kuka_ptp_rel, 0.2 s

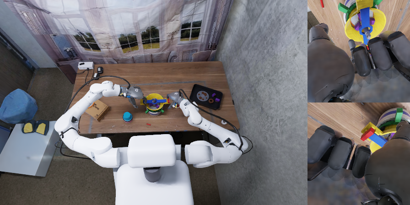R joints -56 -67 -20 -150 -37 -39 47, 436 -145 205, 0 4 -100, -100 -2 0, 73, tips -61 -127 231, -58 -216 232, -17 -148 130, 6 -146 128, 25 -145 122. L joints -3 65 65 -106 14 -44 -30, 422 75 242, 0 0 -100, 53 -85 0, 53, tips -84 135 220, -85 199 220, -37 148 124, -17 150 123, 3 155 118. Camera -130 -5 1335, 46 -2 -89, -5 -100 -1

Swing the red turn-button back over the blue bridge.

R: PTP_REL {A1 -3.04, A2 -1.43, A3 2.31, A4 -0.08, A5 0.85, A6 0.46, A7 -1.76}
R: GRIP(75.7)
L: GRIP(55.8)
